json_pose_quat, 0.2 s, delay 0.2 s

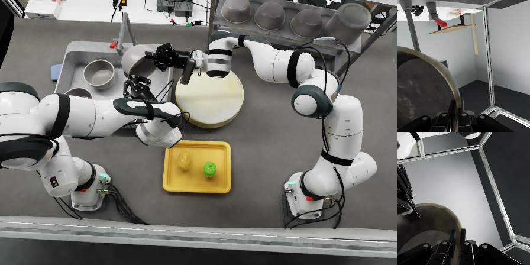R 432 221 423, -16 92 36, 33 -30 90, 11. L 375 309 365, 78 61 12, -63 77 12, 8. Camera -190 7 1220, 35 0 -94, 4 -100 1
{"right": {"position": [0.432, 0.221, 0.423], "rotation": [0.182, -0.028, -0.563, -0.806], "gripper": 0.011}, "left": {"position": [0.375, 0.309, 0.365], "rotation": [0.690, -0.179, 0.640, 0.288], "gripper": 0.008}}

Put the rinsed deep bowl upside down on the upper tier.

{"right": {"position": [0.433, 0.220, 0.426], "rotation": [0.180, -0.031, -0.558, -0.809], "gripper": 0.000}, "left": {"position": [0.374, 0.309, 0.363], "rotation": [0.688, -0.180, 0.640, 0.289], "gripper": 0.005}}
